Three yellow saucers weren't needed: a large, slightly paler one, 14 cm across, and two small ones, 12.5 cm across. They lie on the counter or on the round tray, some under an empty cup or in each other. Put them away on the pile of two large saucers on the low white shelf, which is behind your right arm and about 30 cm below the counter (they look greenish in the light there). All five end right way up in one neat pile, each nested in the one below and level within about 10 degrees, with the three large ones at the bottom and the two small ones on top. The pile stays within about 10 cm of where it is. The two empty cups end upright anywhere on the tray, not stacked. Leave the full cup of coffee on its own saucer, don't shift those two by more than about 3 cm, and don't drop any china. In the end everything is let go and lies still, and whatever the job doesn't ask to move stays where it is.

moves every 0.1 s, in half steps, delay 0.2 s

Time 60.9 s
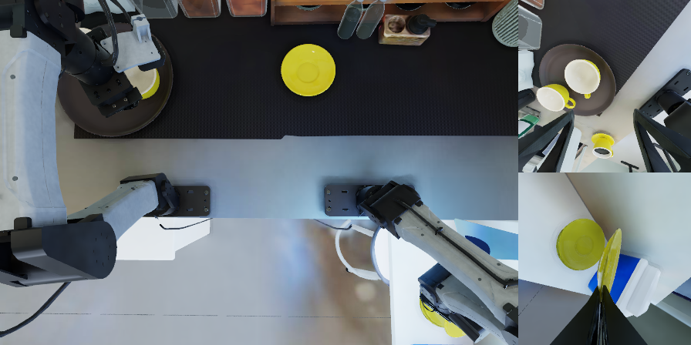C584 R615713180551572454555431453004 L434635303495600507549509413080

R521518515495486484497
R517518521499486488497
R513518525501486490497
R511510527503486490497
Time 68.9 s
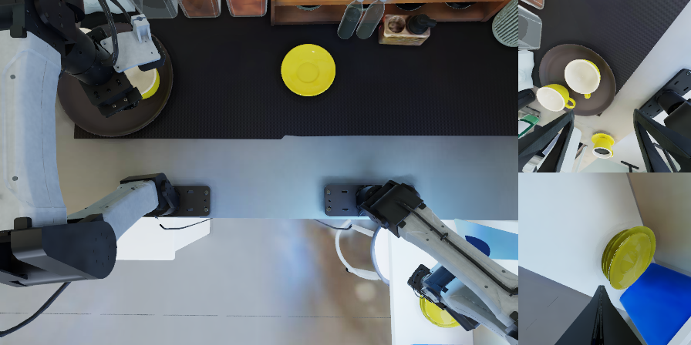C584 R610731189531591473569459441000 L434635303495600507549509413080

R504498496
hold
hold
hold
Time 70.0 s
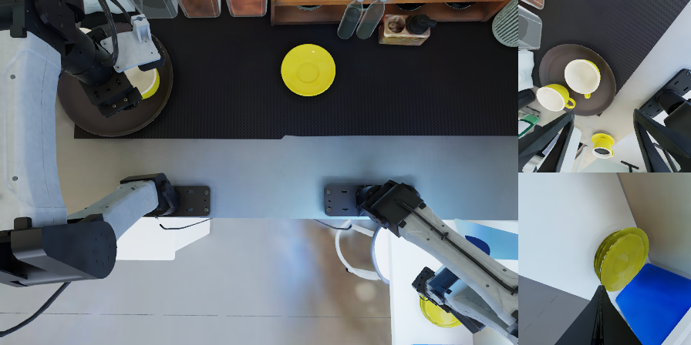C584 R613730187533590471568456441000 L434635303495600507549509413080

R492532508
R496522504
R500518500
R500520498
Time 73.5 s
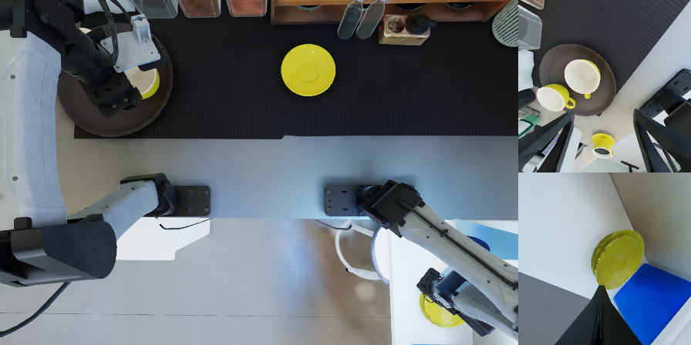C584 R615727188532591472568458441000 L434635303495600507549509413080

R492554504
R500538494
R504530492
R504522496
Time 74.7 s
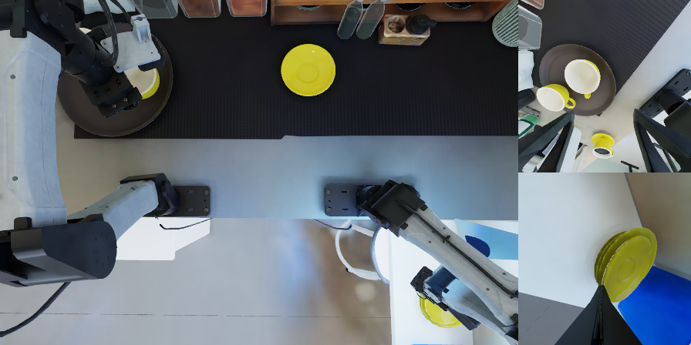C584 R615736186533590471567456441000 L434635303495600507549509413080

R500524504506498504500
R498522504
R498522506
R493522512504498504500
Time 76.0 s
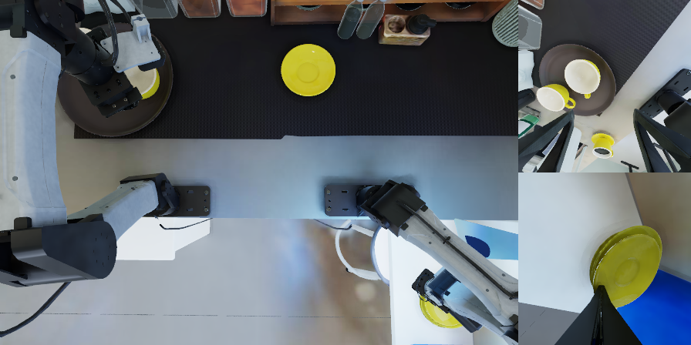C584 R617738184533590471568456441000 L434635303495600507549509413080

R498502504
R498502504
R498502504
R498502502
R498502504
R498502502
R498502502
R498502502
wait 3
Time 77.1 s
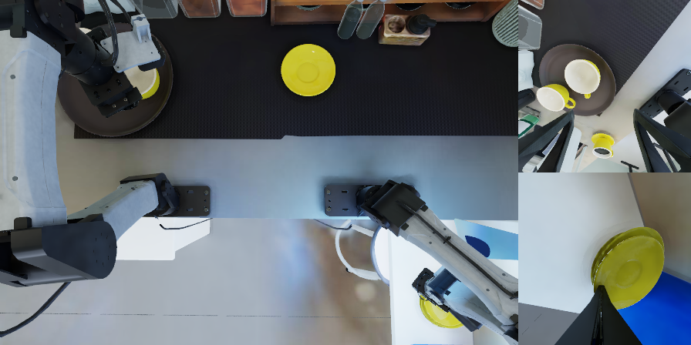C584 R617739185532590471568457441000 L434635303495600507549509413080

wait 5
R498496500
R500494500
R500488500
R500482500
R498476500
R500466498
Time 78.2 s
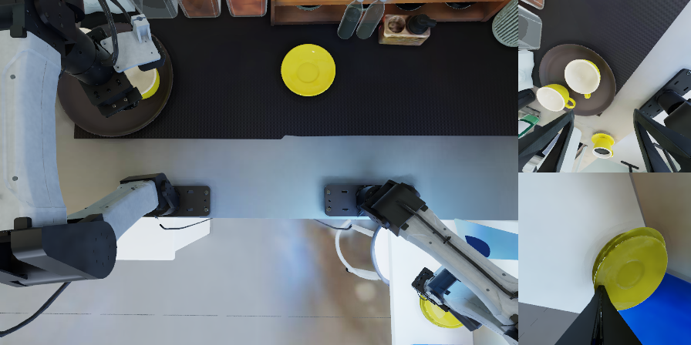C584 R616739185532591472568457441000 L434635303495600507549509413080

R500464498504500502500
R502462496506500504500
R507466490507502510500
R511468485509502515500
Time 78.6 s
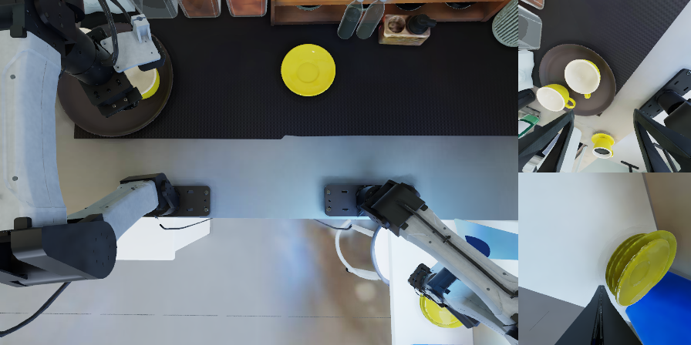C584 R613739189528593476570463439000 L434635303495600507549509413080

R513480481507504510500
R513486483504502506500
R509488484
R511492483
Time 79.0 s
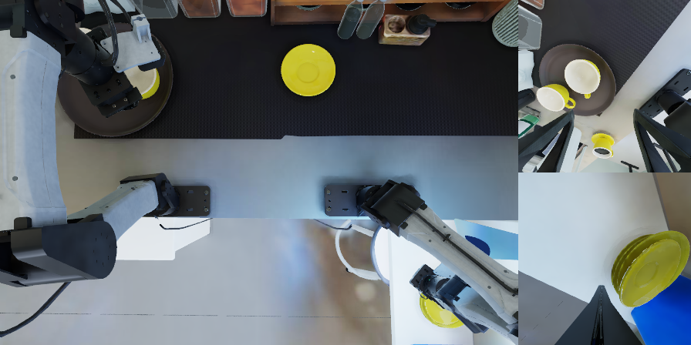C584 R612738191519597485572476435000 L434635303495600507549509413080

R515496479492502496500
R519498477492502496500
R517502477492500496500
R519500477490500493500
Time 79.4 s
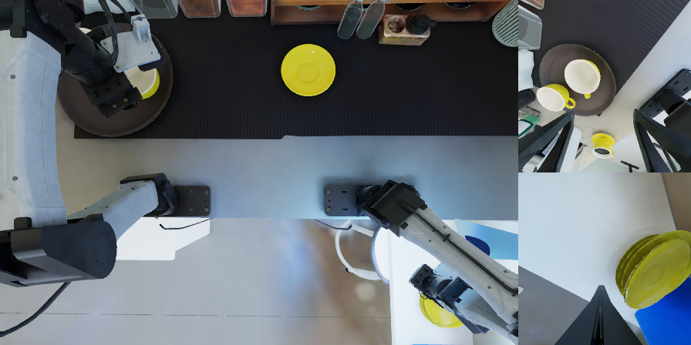C584 R611739191516598487573479434000 L434635303495600507549509413080

R519496477490500493500
R519492475490500493500
R522488473490500493500
R522488473490500491500
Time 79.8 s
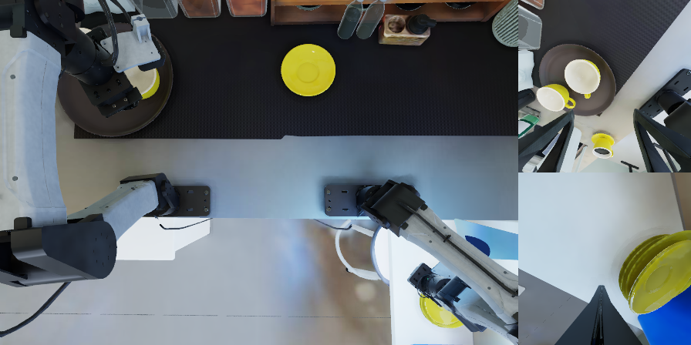C584 R611740192515598488573481434000 L434635303495600507549509413080

R519488475490500493500
R517488477490500493500
R515490483492500496500
R513492487494500496500
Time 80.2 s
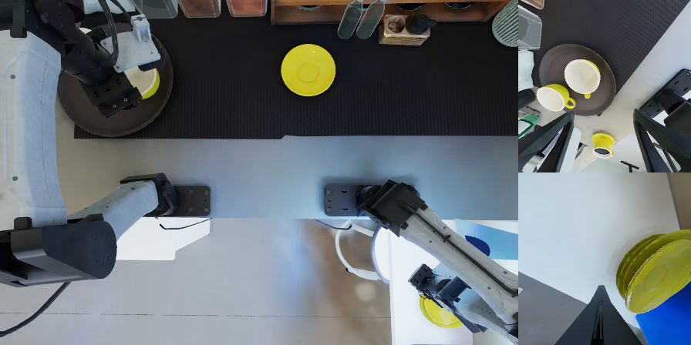C584 R611740191516598486572479434000 L434635303495600507549509413080

R509492490
R506494494
R504494496
R502494496
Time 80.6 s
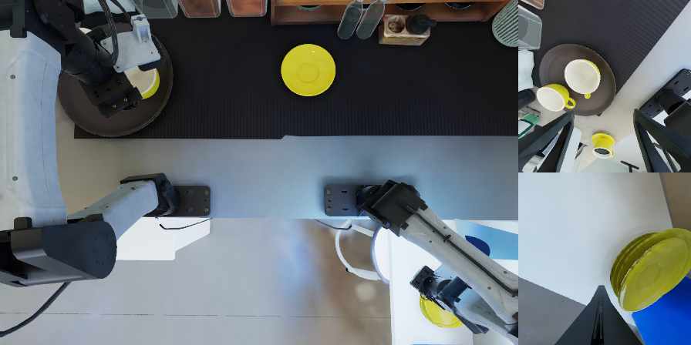C584 R613740189518597484572476435000 L434635303495600507549509413080

R502494498
R502494498
R502496498
R502496498
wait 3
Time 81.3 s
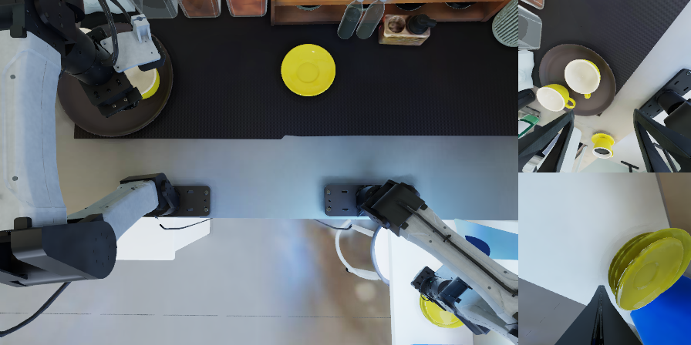C584 R613739189518597484572475435000 L434635303495600507549509413080

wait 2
R500500500
R502500498
R506500494
R508500492
R511500489
R511502491
R508502492
R508504492
R506504494
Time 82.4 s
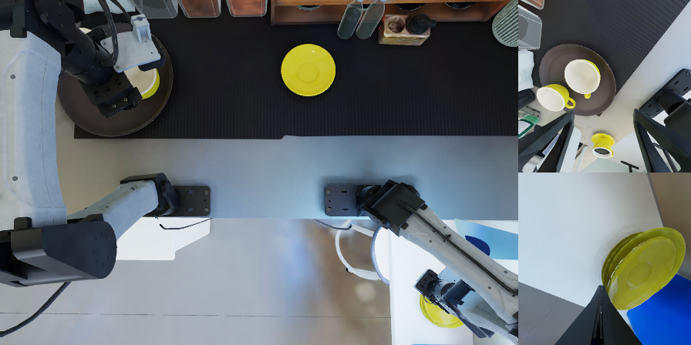C584 R615739187519597483572474435000 L434635303495600507549509413080

R506504494
R504504496
R502506498
R502506498
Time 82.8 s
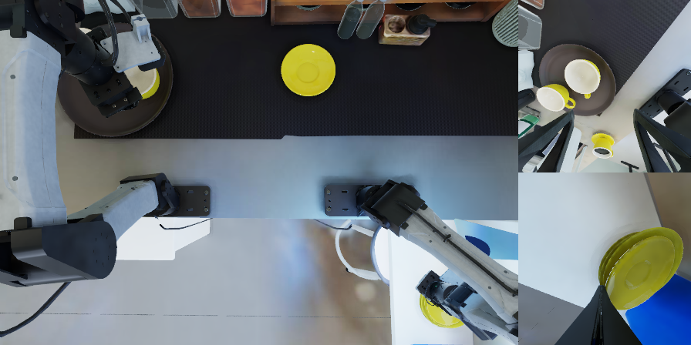C584 R616739186519597483572475435000 L434635303495600507549509413080

R502506498
R502506498
R502506500
R500506502
R500506500
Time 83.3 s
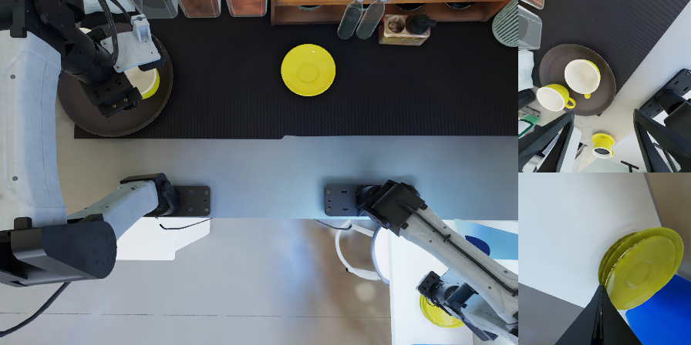C584 R616738186518597484572476435000 L434635303495600507549509413080

R500506500
R500506500
R500504502
R500504502
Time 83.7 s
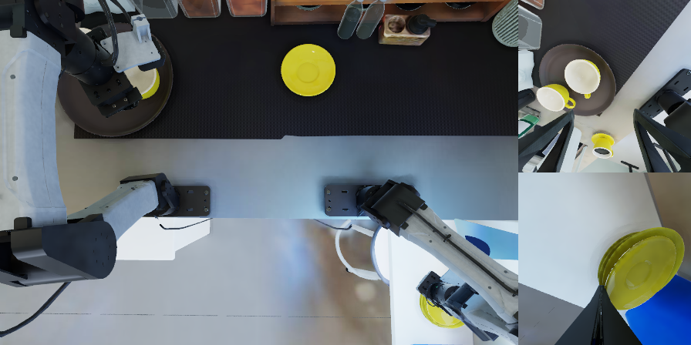C584 R616739186518597484572476435000 L434635303495600507549509413080

R498502504
R498502502
hold
hold
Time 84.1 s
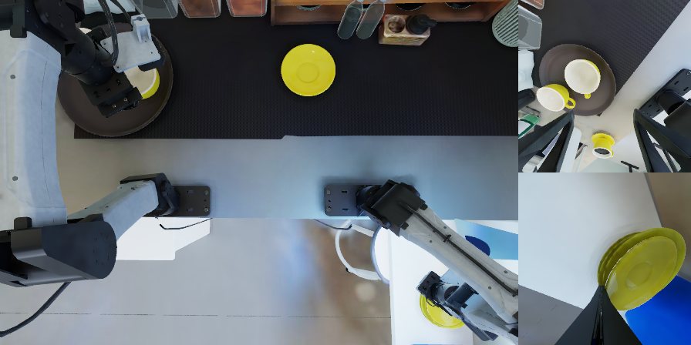C584 R616739186518597484572475435000 L434635303495600507549509413080

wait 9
R494500506
R489498511
R483482517
R481464517
R487434509502500498514
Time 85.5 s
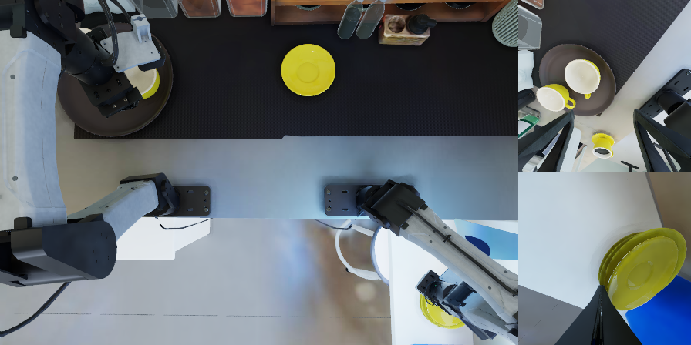C584 R615739187518597483572475435000 L434635303495600507549509413080

R500408492498500494505
R509392482499498488500
R505394484505498488500
R494400494509496490506
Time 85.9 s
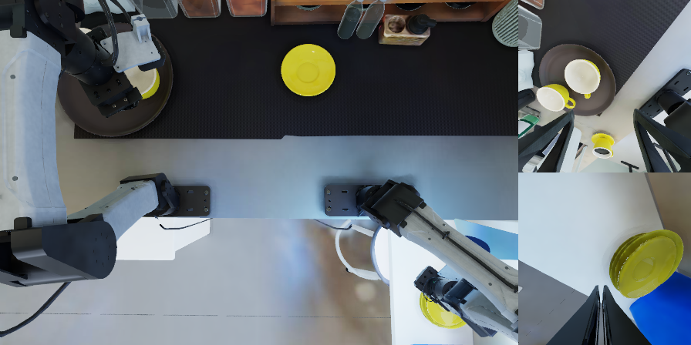C584 R612734191517597485572477435007 L434635303495600507549509413080

R492402502510494493506
R487402513510492493506
R487402517510490493505
R487404521510490493505
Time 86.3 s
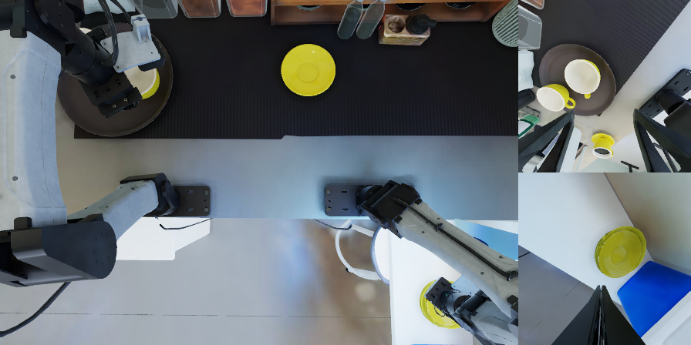C584 R613716186525596485570472434003 L434635303495600507549509413080

R487404523508490492500
R486406531508490492500
R486406537506488494500
R488408543504488494500
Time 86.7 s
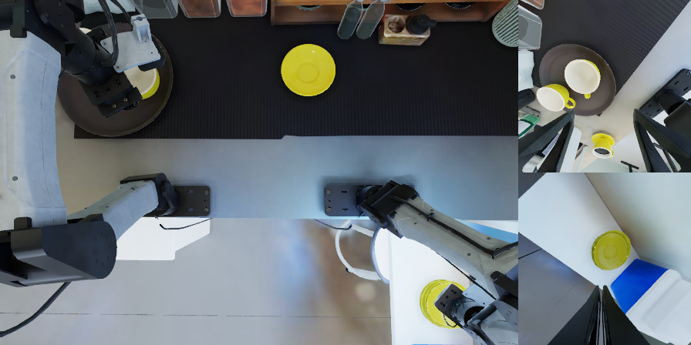C584 R612702187530594487570469436006 L434635303495600507549509413080

R489410549504486494500
R491416560502486496506
R492420566502484496506
R493418586498480496506
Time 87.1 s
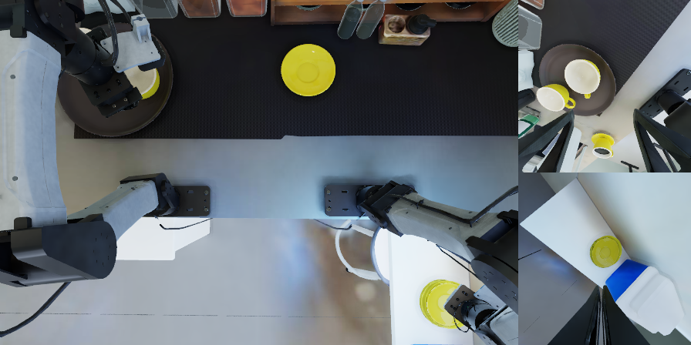C584 R611687191535593487571465439007 L434635303495600507549509413080

R492412600496476496500
R492422604494476496500
R491436598494478498500
R485456591496480502500
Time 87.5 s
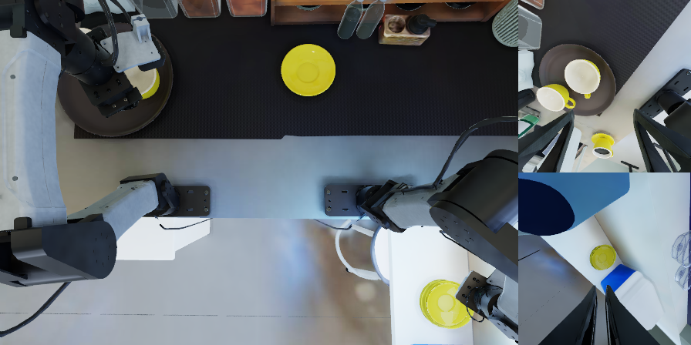C584 R612674202540591487575459448014 L434635303495600507549509413080

R479466589496482504500
R477472587496482502506
R475474587494482502506
R475480587494482502505
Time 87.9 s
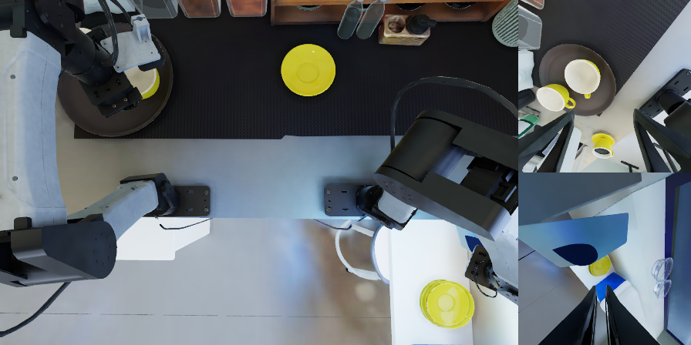C584 R612666217545589489581455462016 L434635303495600507549509413080

R473482585494480502500
R469488582496480502500
R467492580496480502500
R465496582496478502500
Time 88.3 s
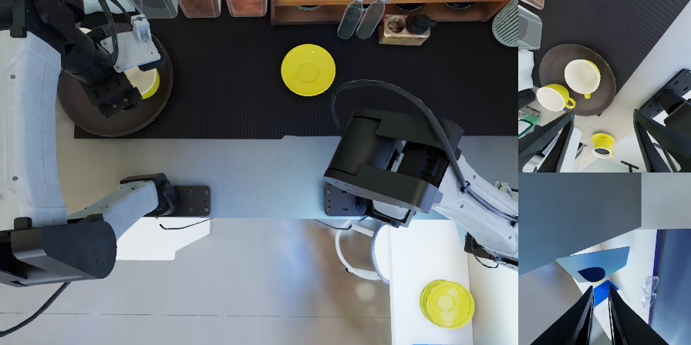C584 R610662231548587493584452477021 L434635303495600507549509413080

R465498580496478502500
R462500576498478500507
R462500572498478500507
R458502570498476500506
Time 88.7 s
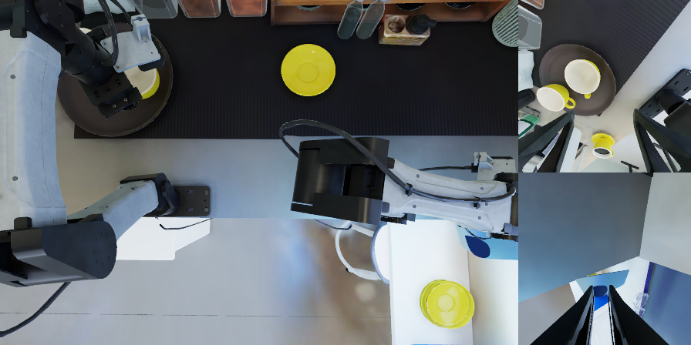C584 R606661246550587500586450494023 L434635303495600507549509413080

R458502570498474500500
R456502568500474500500
R454504564500474498500
R455502562502474496500
